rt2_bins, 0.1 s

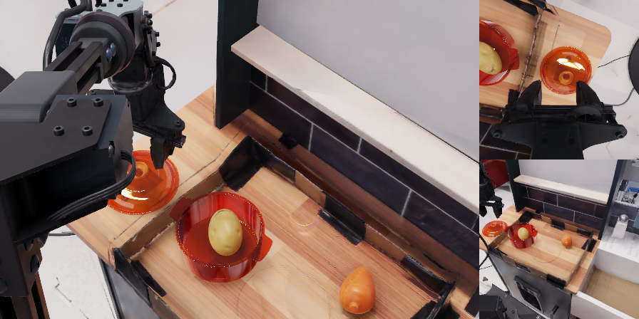R 237 247 76, 0 2 -100, -38 93 1, 40. Camera 12 -132 597, 43 45 -79, 73 -69 0

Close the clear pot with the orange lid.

0 128 130 126 129 127 128 65
